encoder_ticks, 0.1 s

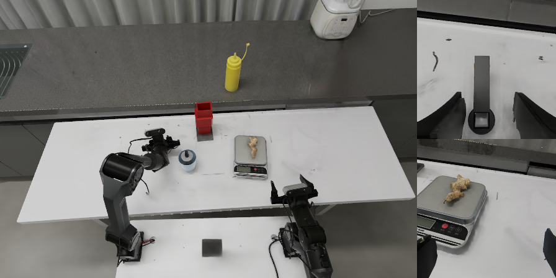R joints 3 0 2 1 21 -8, 177 -281 125, 93 7 -35, 12 -98 13, 99. L joints -22 109 -43 -47 -32 21, 428 212 39, 81 11 -58, 15 -99 2, 44. Camera -162 13 983, 53 -1 -85, -3 -100 -1
2086,2045,2074,2062,2283,1962,99,1802,3292,1556,1511,1686,2289,44

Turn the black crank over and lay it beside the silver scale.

2086,2045,2074,2062,2283,1962,99,1803,3319,1567,1531,1656,2257,43
